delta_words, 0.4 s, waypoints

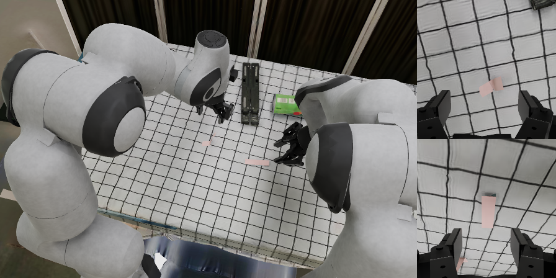R 215 999 535, -56 82 10, -9 6 -99, 45. L 6 956 641, -1 100 2, 88 1 -47, 62. Camera 1087, 0 86 50, 100 0 0

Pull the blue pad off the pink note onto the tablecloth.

R left 3 up 7 near 3 tipnear 1 tipleft 1 open 1 L left 2 up 3 near 7 tipnear 1 close 1
